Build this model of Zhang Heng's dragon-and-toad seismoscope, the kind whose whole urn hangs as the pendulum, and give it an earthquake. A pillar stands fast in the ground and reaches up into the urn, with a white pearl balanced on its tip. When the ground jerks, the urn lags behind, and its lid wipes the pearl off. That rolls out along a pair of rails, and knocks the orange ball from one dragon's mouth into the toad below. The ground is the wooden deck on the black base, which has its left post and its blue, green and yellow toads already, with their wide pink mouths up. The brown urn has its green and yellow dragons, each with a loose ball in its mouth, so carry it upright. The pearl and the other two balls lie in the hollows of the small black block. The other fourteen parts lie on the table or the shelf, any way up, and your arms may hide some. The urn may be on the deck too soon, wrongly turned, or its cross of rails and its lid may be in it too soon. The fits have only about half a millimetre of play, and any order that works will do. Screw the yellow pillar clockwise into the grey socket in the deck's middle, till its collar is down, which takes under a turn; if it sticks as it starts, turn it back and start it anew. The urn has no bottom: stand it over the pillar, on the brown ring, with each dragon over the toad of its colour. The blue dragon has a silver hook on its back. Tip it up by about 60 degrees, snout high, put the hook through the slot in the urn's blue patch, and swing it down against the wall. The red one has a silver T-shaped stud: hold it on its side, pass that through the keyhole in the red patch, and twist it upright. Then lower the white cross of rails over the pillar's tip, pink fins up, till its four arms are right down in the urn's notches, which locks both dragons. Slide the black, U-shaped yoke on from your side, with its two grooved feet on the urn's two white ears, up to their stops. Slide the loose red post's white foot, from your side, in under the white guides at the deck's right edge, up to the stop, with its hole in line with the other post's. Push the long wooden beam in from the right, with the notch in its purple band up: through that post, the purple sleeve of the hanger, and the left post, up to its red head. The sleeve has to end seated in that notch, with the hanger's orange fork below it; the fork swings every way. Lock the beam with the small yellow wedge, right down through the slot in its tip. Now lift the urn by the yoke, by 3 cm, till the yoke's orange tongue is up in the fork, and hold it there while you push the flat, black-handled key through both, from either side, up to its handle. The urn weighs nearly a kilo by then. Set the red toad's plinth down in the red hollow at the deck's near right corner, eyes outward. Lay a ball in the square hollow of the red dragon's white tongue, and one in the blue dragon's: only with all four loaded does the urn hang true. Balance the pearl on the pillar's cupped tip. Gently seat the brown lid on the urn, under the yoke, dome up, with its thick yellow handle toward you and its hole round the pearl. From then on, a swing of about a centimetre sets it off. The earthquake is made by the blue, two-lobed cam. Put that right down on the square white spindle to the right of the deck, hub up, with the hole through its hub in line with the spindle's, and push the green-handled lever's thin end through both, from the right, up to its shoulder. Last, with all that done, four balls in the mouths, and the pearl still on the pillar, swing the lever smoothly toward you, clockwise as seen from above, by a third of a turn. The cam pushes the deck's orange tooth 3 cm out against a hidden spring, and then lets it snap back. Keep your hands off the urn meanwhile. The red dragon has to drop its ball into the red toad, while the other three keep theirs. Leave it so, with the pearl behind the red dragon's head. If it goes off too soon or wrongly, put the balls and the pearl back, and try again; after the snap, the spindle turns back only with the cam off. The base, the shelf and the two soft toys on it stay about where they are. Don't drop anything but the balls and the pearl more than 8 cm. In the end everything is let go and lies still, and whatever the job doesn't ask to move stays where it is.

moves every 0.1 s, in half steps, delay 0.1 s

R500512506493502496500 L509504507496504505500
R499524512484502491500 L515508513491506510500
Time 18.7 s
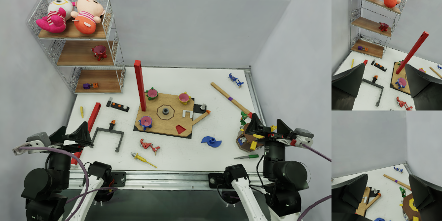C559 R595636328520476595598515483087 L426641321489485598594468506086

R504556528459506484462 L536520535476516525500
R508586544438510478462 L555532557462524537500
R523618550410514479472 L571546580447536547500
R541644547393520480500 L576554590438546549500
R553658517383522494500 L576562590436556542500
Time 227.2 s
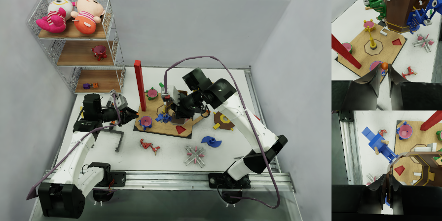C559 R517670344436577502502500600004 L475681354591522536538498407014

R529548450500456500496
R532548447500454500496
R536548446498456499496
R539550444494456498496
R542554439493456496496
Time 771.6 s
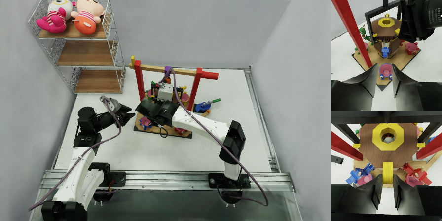C559 R505690369514557581599499484020 L469679357580509560560500420029

R498508499
R498506499
R500504500
hold
hold
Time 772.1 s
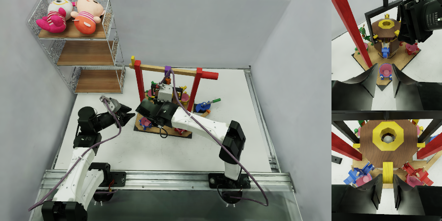C559 R505691369514557581599500484020 L469679357580509560560500420029

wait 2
R499500498
hold
R498500499
R498500499
R498502499
R499506498
R499506498
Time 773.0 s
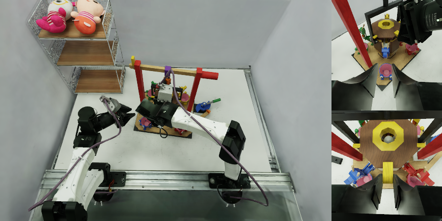C559 R505692369514557581599500484020 L469679357580509560560500420029

R499506498
R499504498
R498504499
R499502498
R499500498
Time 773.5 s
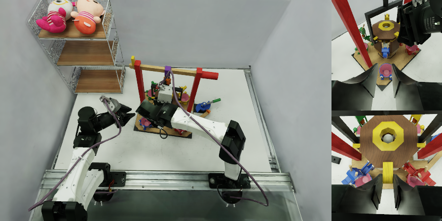C559 R505693369514557581599499484020 L469679357580509560560500420029

hold
R499500498
hold
hold
hold
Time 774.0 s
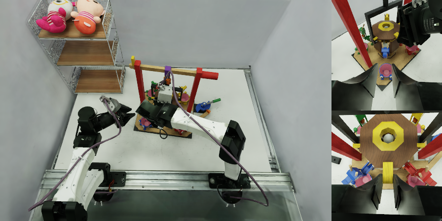C559 R505694369514557581599500484020 L469679357580509560560500420029

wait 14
R501498498500500500507
hold
hold
hold
hold
R500498500500500500514
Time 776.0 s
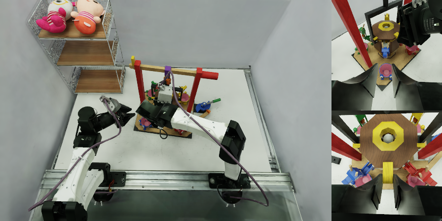C559 R505694369514556581599500483020 L469679357580509560560500420029

hold
hold
R500502500500500500489
R500504500500500500488
R500504500500500500491
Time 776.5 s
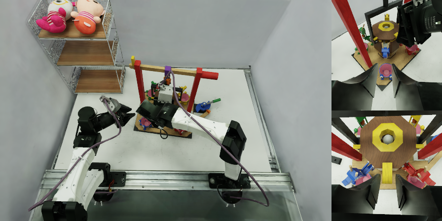C559 R505693369514556582599500483022 L469679357580509560560500420029

R500504500
hold
hold
R498502501500500500506
R498500501500500500506
R498500501500500500505
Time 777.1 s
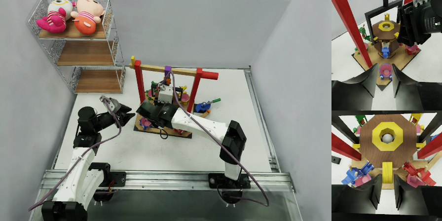C559 R505693369514556581599500483027 L469679357580509560560500420029

hold
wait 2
R498500501500500500506
R498500501500500500506
R499498498500500500505
R500496494
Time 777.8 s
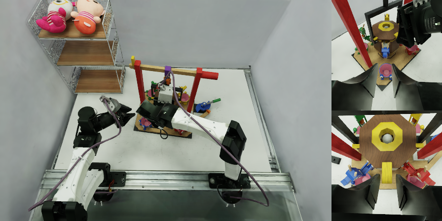C559 R505693369514556581599500483033 L469679357580509560560500420029

R499492487
R501488482
R503480468500502500500
R504470457
R505456445
R509446440502502501500
